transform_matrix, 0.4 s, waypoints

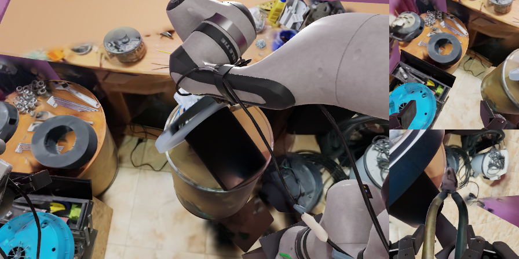R 418 -229 329, -30 -41 -86, -31 -82 49, 64. L 349 330 434, 47 1 -88, 1 -100 -1, 89. Camera 90 44 998, 40 -15 -90, -35 -94 0
right matrix: 0.903 -0.307 -0.301 0.418 -0.413 -0.816 -0.405 -0.229 -0.121 0.490 -0.863 0.329; gripper: 0.064
left matrix: 0.883 0.011 0.469 0.349 0.007 -1.000 0.010 0.330 0.469 -0.006 -0.883 0.434; gripper: 0.089

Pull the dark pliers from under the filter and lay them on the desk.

right matrix: 0.966 -0.083 -0.246 0.504 -0.159 -0.939 -0.307 -0.367 -0.205 0.335 -0.920 0.297; gripper: 0.024
